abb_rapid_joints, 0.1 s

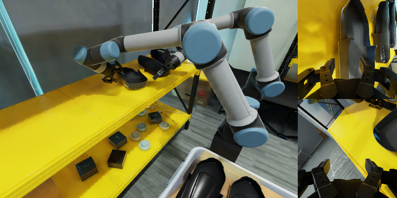R joints -148 -60 74 15 43 -155, 428 380 874, 14 94 -32, 65 -33 -68, 70. L joints -157 -53 64 -83 -136 43, 643 471 836, 7 -75 -66, -25 -66 71, 50. Camera -26 1004 1231, 53 -64 -55, -77 -64 0
T_ROB_R: MoveAbsJ [-148.4,-60.1,73.9,14.5,43.4,-155.2], vmax, fine, tool0;
T_ROB_R: g_MoveTo 69.9;
T_ROB_L: MoveAbsJ [-157.2,-53.3,64.4,-82.6,-135.9,43.4], vmax, fine, tool0;
T_ROB_L: g_MoveTo 49.6;

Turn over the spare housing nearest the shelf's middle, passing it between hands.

T_ROB_R: g_MoveTo 69.6;
T_ROB_L: MoveAbsJ [-159.3,-54.7,69.8,-88.8,-136.4,40.8], vmax, fine, tool0;
T_ROB_L: g_MoveTo 50.1;
